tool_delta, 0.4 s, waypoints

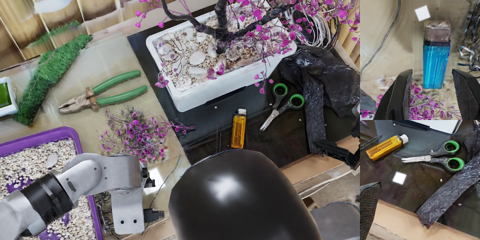R 262 655 297, -60 57 56, 70 3 72, 82. L -89 732 219, -2 97 24, -100 1 -9, 35. Camera 761, 0 90 43, 100 0 0

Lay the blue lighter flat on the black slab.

R500500500 L498503518499499499499
